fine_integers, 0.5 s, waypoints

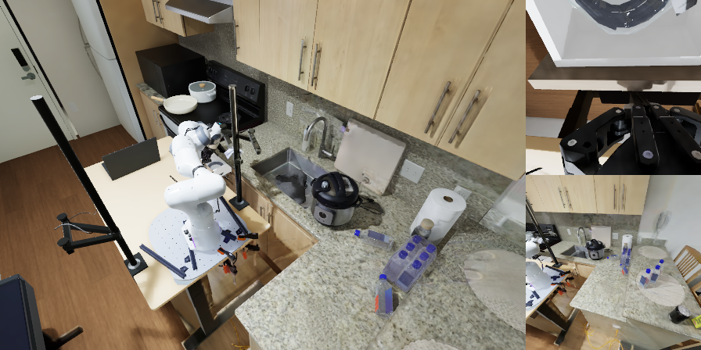R 356 627 140, -41 23 -88, -17 -97 -17, 1. Camera -324 -783 1353, 50 56 -66, 74 -67 0
35575,62713,14024,-28581,1974,6472,64

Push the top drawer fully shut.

36839,62922,12424,-28770,1604,5796,0
